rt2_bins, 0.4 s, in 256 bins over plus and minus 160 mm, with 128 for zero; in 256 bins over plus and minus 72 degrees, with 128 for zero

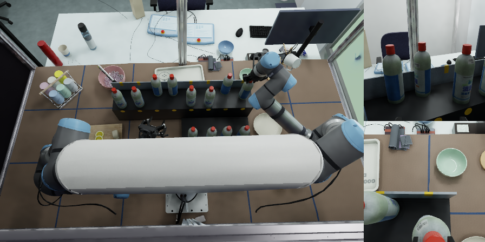R 560 -396 378, 26 0 -97, -1 -100 0, 39. L 350 149 340, 88 -33 -34, -35 -94 -1, 74. Camera -149 16 1496, 39 0 -92, -3 -100 -1

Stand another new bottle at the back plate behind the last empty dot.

0 134 128 127 128 128 128 254 128 128 128 128 128 128 40
